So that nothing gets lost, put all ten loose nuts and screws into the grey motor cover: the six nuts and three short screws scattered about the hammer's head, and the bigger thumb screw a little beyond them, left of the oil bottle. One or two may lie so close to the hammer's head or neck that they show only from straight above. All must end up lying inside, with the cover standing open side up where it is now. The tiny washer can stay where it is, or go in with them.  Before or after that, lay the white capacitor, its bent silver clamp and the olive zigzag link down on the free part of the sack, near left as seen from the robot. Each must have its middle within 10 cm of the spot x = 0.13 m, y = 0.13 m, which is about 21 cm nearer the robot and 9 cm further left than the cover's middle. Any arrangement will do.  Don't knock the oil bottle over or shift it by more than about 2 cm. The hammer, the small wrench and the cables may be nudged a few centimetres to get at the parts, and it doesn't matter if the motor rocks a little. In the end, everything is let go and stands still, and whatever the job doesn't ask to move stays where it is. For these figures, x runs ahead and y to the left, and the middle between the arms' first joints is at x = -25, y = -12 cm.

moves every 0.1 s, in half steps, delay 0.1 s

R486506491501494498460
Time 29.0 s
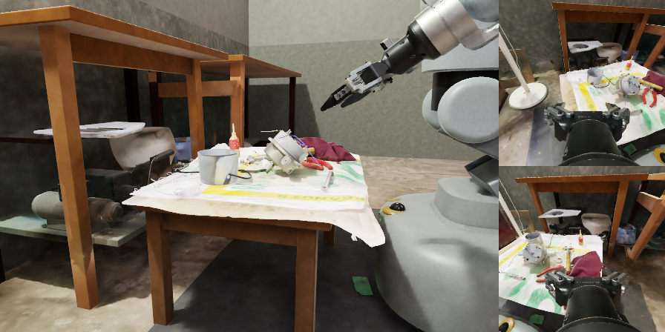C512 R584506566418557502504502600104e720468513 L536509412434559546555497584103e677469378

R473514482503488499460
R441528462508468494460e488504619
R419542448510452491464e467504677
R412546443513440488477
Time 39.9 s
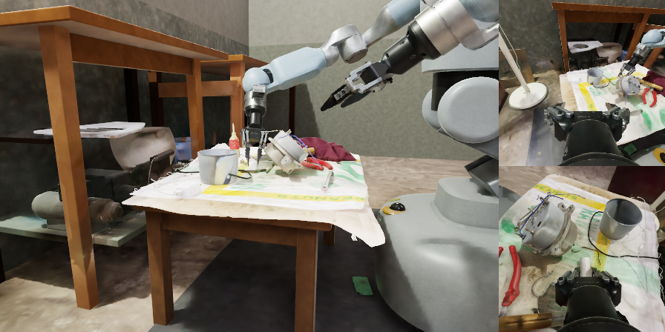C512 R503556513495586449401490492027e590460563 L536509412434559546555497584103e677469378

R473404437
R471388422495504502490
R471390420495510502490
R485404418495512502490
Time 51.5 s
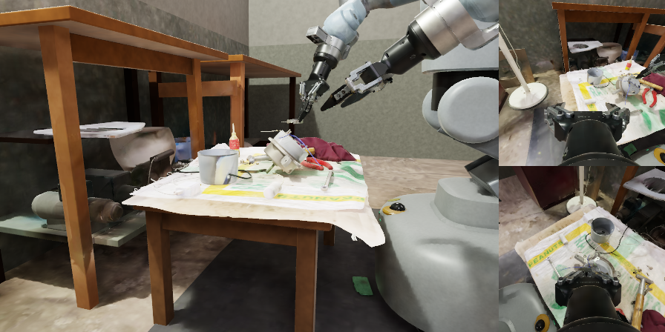C512 R535521483459587471442500581002e596423583 L536509412434559546555497584103e677469378

R500548379500502500499
R498558387
R501576401
R498584410
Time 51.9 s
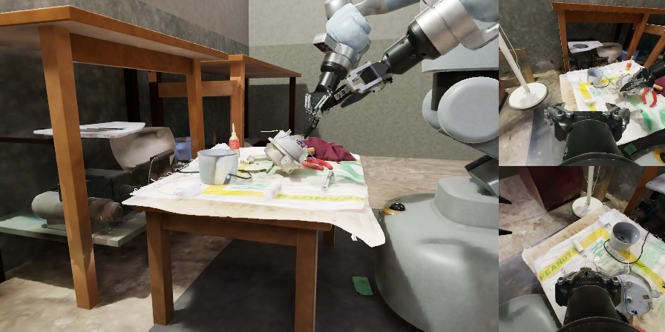C512 R535531458458586471442499582002e580435565 L536509412434559546555497584103e677469378

R499596425
R498600434
R499590455e516588448
R499576468501504498499e525584464
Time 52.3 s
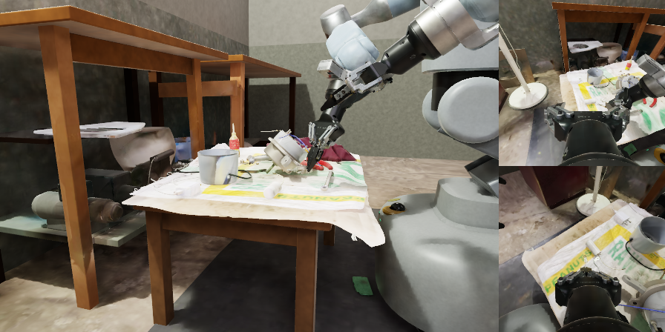C512 R535548443458586471442499581002e575449549 L536509412434559546555497584103e677469378

R500554481
R501532485
R498516495
R501508496e509514499
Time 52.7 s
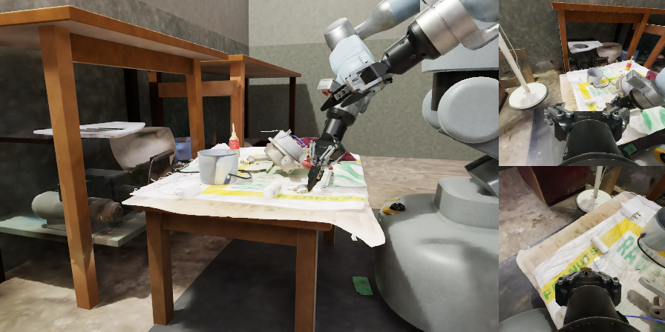C512 R535557439458587472444499583002e578459544 L536509412434559546555497584103e677469378

Re508512503
hold
R499502504
R499502504
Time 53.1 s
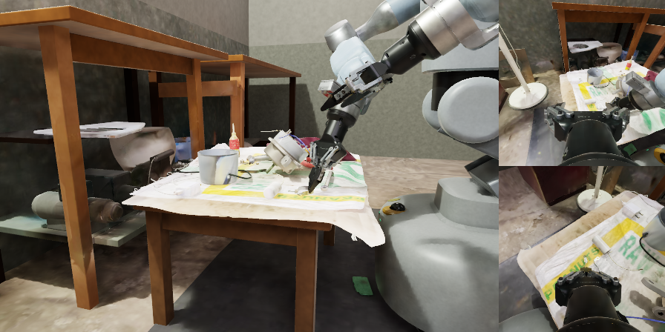C512 R535557438459587472443500582002e579460543 L536509412434559546555497584103e677469378

hold
hold
hold
R500500500500500500518
R499500502500500500518
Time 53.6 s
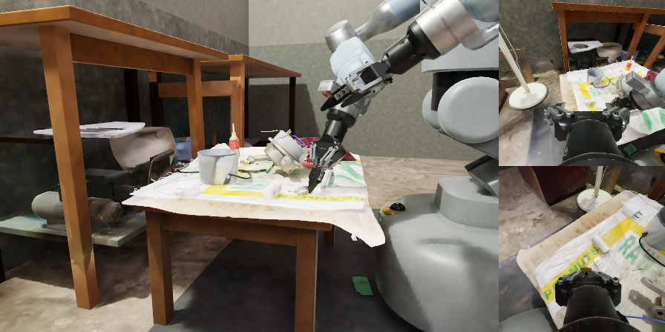C512 R535558439459587472443500582003e579460544 L536509412434559546555497584103e677469378

R491484507500500500515
R485470514500500500505
R463432525499496502500e495464537
R449406537499490502500e491440550
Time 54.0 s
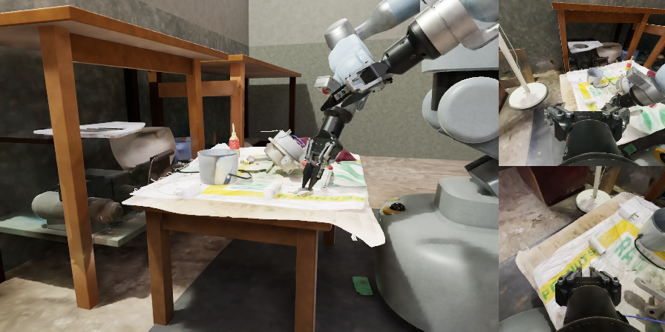C512 R533554441459587472443499582019e578457546 L536509412434559546555497584103e677469378

R438392542499480504500
R440394542501472504500
R442408556501468504500
R442416562500468506500e494370547
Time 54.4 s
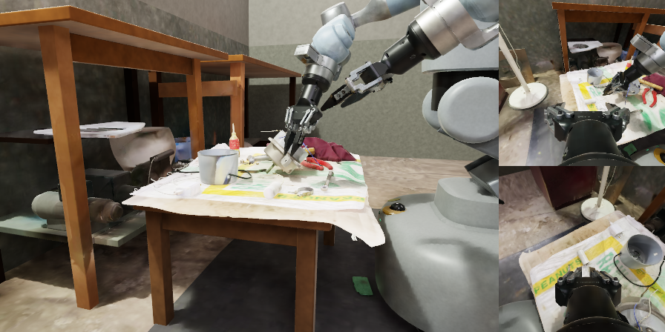C512 R522535450463586466430499572019e577441557 L536509412434559546555497584103e677469378

R447438577502468505500e499370538
R446450585504466506500
R450468599504466506500
R453478602504464506500
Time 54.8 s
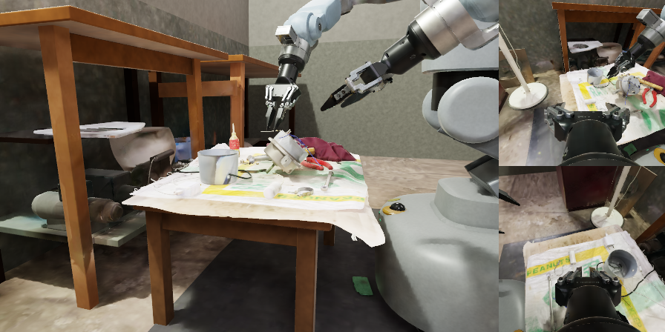C512 R513523464471585457414497551019e578419566 L536509412434559546555497584103e677469378

R457496616505462504500e514442515
R456504624504460506500e511464510
R454520628504462506500
R455530620505466504500
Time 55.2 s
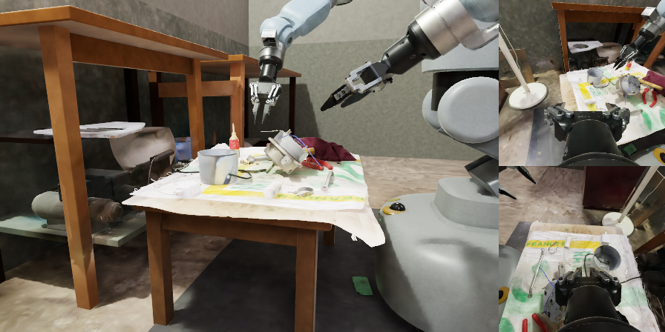C512 R506522485482585450403492522019e580411569 L536509412434559546555497584103e677469378

R459546602505472504500
R463556587503476503500e485560482
R468572565502478501500e480580472
R465580549502484501500
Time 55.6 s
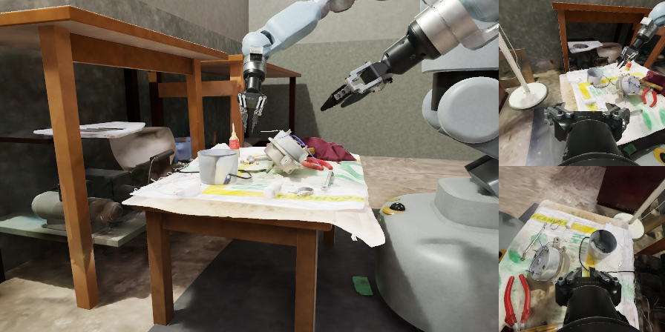C512 R499531504491586449401490499019e578418566 L536509412434559546555497584103e677469378

R471580528502490501500
R476578521
R485558514
R493538508e500546481
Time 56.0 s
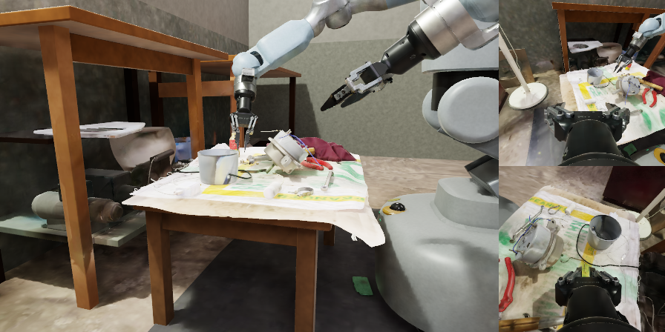C512 R494546508494586449401489493019e574432557 L536509412434559546555497584103e677469378

R494514504e504526495
R497502497
hold
hold
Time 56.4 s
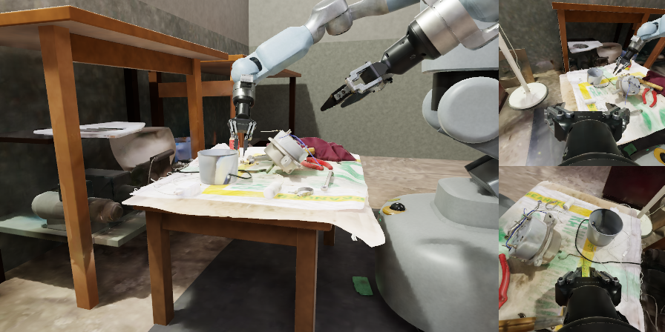C512 R493549509494586450401489493019e574438555 L536509412434559546555497584103e677469378

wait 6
R501514492
R500528483500498500500
R500536477
R498536482
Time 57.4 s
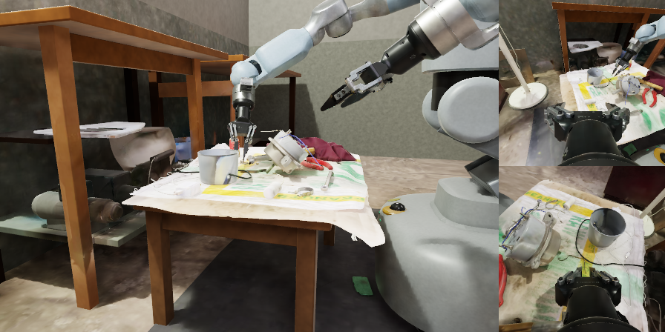C512 R493553506495586449401489492019e574440552 L536509412434559546555497584103e677469378

R496526492
R497518497
R498510499e506518496
R499508497e505516498
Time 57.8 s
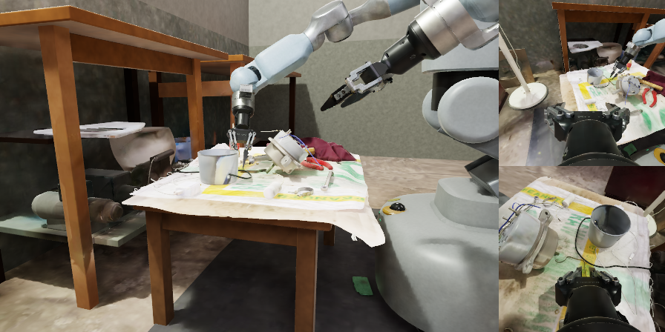C512 R493557504495586450401489492019e573444548 L536509412434559546555497584103e677469378

R498502495
hold
hold
hold
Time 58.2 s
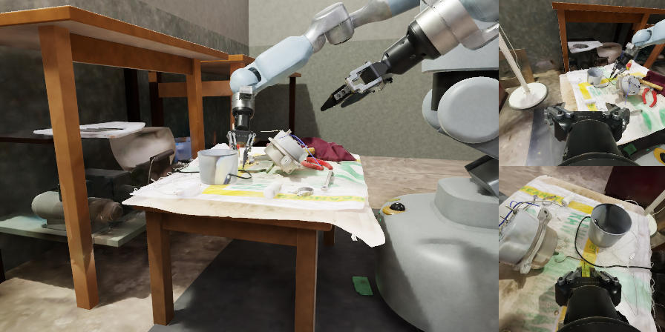C512 R493558504495586449401489492019e574446548 L536509412434559546555497584103e677469378

hold
R500500500500500500481
R500500500500500500481
R500500500500500500489
hold
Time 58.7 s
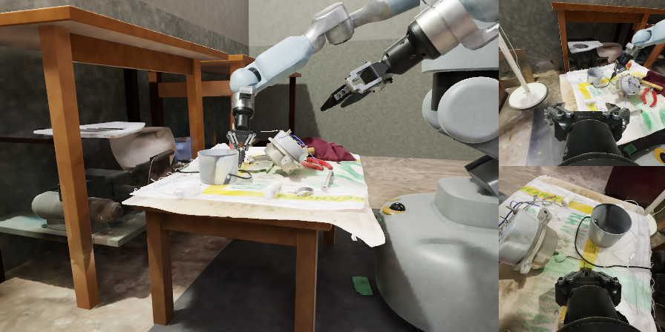C512 R493558504495586449401489492002e574446548 L536509412434559546555497584103e677469378

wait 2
R497486501
R492472504
R485450505
R481436506
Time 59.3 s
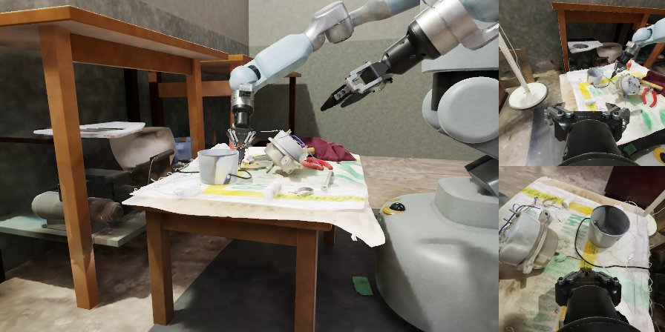C512 R492555504495586450401490492002e573444549 L536509412434559546555497584103e677469378

R484448503
R489464500e504490512
R498484499e506502508
R499492497
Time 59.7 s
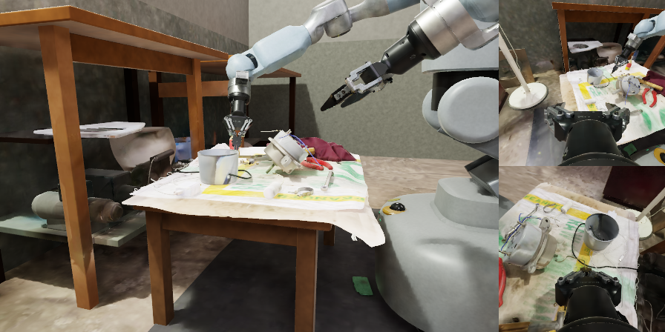C512 R489546505495586450401489492002e573440552 L536509412434559546555497584103e677469378

R503502499
hold
hold
hold
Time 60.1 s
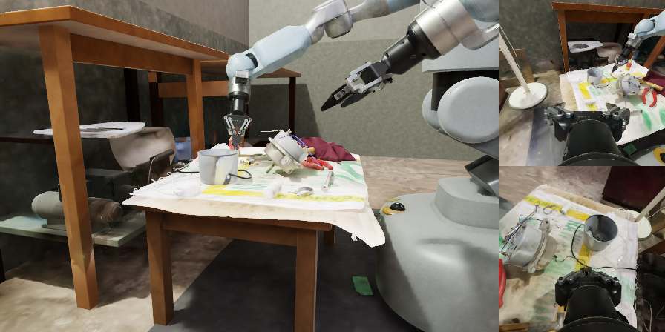C512 R489546505495586449401489492002e573440552 L536509412434559546555497584103e677469378

hold
R491486497
R482474496
R459446490497504501499
R445424489497508501499
R448422479497508503499
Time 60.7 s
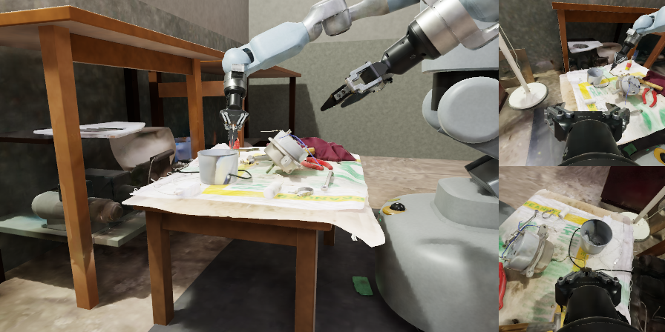C512 R486540503495586449401490493002e572438550 L536509412434559546555497584103e677469378

R459432471499508504499
R484454456499506502499
R499464438497504501499e505492517
R525484424496506499499e517504536
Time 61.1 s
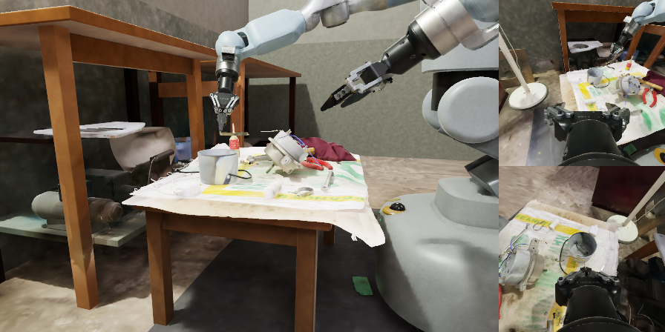C512 R479528497491586449401489499002e570433549 L536509412434559546555497584103e677469378

R540494410494508500499
R567516396494506500499
R579526390494508500499
R591534386494510500499
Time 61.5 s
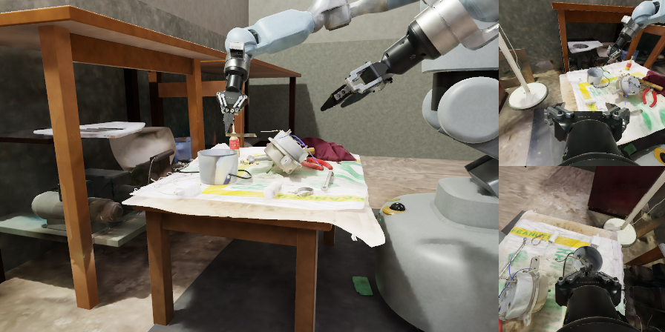C512 R486529481486584448401488508002e574436556 L536509412434559546555497584103e677469378

R593532382492510499499e529558519
R593532380492510497499e528570506
R590532383492510497499
R587538387494508500499
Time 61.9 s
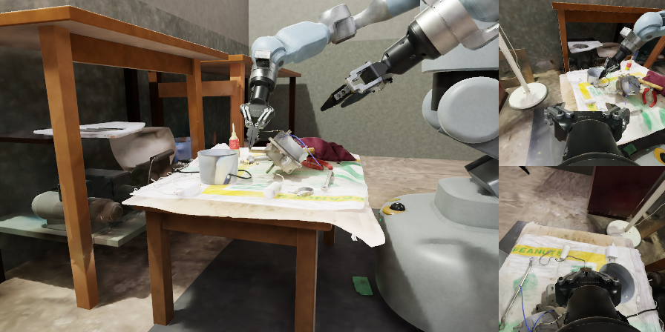C512 R502537459481582447402489518002e579446558 L536509412434559546555497584103e677469378

R584546388494508500499
R576554400494506498499
R565560413496506499499
R542558441
